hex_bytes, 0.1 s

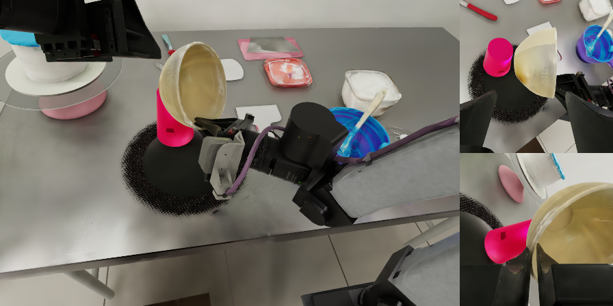R -27 342 325, -93 0 36, 18 -87 47, 5. L -119 201 318, 49 48 73, 87 -35 -36, 85. Camera 502, 6 79 61, 100 -8 0

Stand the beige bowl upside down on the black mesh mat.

80580D8047F980A7F9FFF80080080080080080006E
